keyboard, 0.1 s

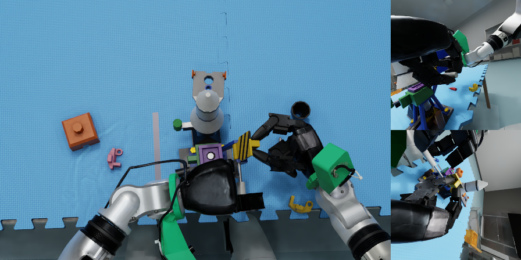R 94 880 240, -100 -4 -3, -2 -10 99, 11, tips -2 72 132, -1 91 129, -43 38 56. L 79 913 151, 54 82 21, -84 51 17, 14, tips 11 -76 131, 10 -93 131, -37 -38 67. Camera 1040, 0 96 29, 100 0 0

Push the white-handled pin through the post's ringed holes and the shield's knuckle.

R> x11 L> f1 w3 j1 x14
